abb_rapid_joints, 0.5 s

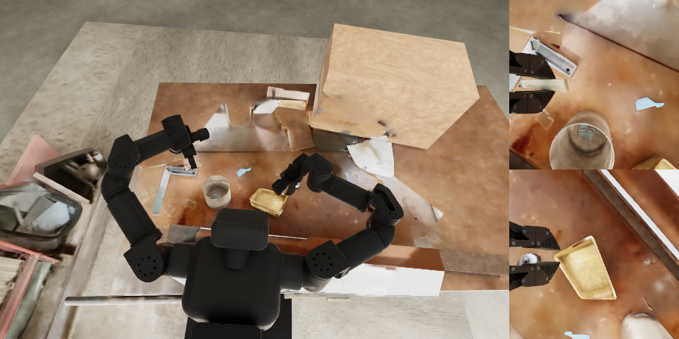R joints -84 -61 89 -119 4 13 84, 411 -176 166, 3 5 -100, 67 74 5, 21. L joints -119 40 -128 -88 62 61 -46, 509 282 169, 0 0 -100, -87 -50 0, 19. Camera -150 -45 1297, 51 2 -86, 8 -100 2
T_ROB_R: MoveAbsJ [-83.6,-61.2,89.2,-119.5,3.7,13.0,84.1], vmax, fine, tool0;
T_ROB_R: g_MoveTo 21.0;
T_ROB_L: MoveAbsJ [-119.5,40.1,-128.4,-87.6,61.6,61.3,-46.1], vmax, fine, tool0;
T_ROB_L: g_MoveTo 19.5;

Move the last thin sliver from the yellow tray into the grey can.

T_ROB_R: MoveAbsJ [-83.6,-69.7,89.4,-116.6,3.5,3.8,84.5], vmax, fine, tool0;
T_ROB_R: g_MoveTo 22.5;
T_ROB_L: g_MoveTo 0.0;
